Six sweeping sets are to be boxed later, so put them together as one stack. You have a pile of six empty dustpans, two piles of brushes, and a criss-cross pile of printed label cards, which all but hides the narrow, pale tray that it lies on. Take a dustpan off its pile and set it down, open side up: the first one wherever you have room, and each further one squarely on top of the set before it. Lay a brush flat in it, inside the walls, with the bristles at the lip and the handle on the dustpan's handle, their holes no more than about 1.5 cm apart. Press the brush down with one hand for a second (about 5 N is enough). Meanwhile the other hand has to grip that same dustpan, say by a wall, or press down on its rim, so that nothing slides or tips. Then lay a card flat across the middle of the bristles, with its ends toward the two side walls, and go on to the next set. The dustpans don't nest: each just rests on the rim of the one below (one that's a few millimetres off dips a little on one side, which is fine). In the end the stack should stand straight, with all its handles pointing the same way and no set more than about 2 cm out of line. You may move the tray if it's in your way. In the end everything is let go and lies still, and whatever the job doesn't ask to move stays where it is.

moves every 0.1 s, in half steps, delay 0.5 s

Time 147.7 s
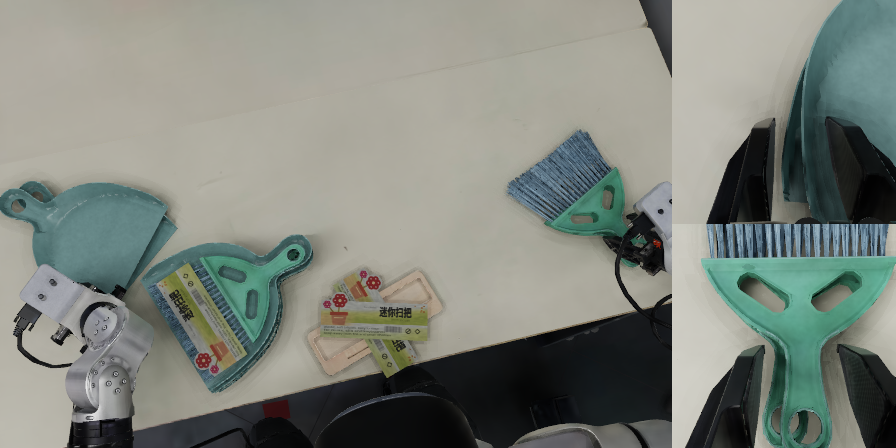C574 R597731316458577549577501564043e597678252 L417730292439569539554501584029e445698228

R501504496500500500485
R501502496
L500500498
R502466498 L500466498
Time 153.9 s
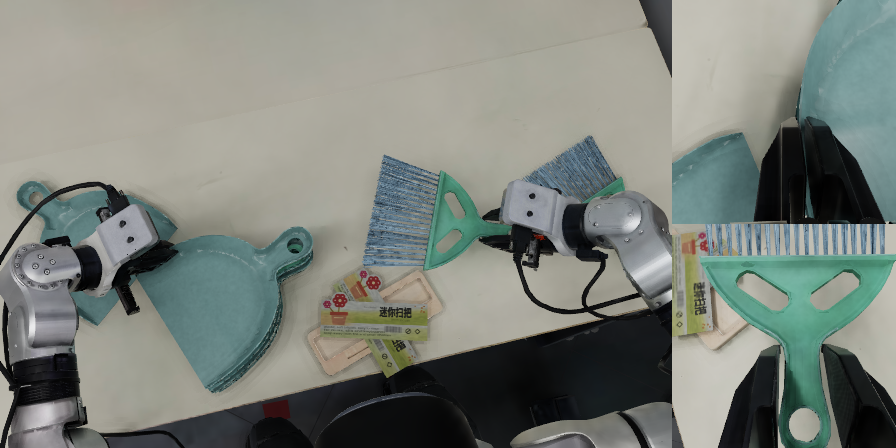C574 R544709309429569512516499599025e595670260 L453713303564570532546499411003e438678242

R424502482499468494490 L498510500
R428502484499468494490 L498508500e498492502
R429504487500470492490 L498504502e498490502
R427502488502468492490 L498504500
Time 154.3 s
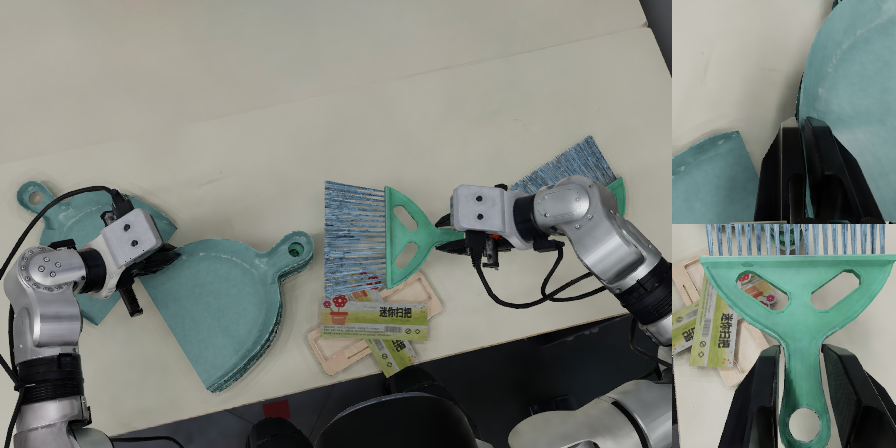C574 R530708306428569497496501600025e590675269 L453716303564570532546499411003e439680242

R429500489504470493490 L498504502
R428500491504470493490 L498504502
R426500490504468491490 L498502500
R428500491504470493490 L498502500
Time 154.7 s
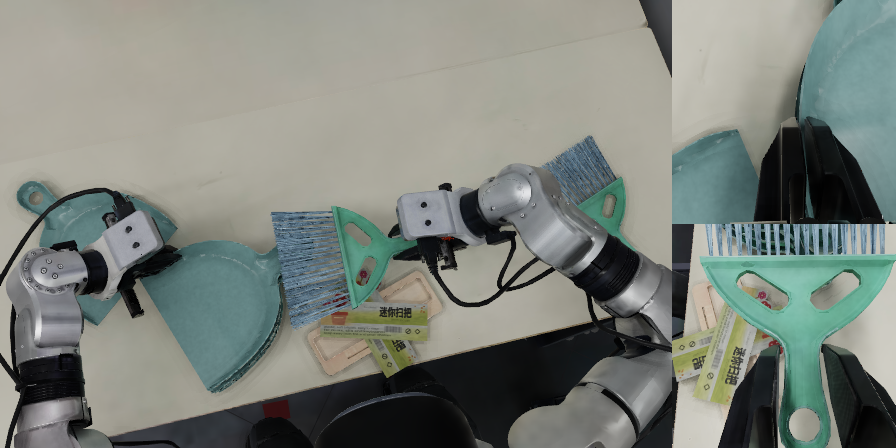C574 R517707303431571483478501597025e581677278 L453717303564570532545500411003e439680242

R436500492506472493490
R444500496508474493490
R454496496507478495490
R462502494507488497490
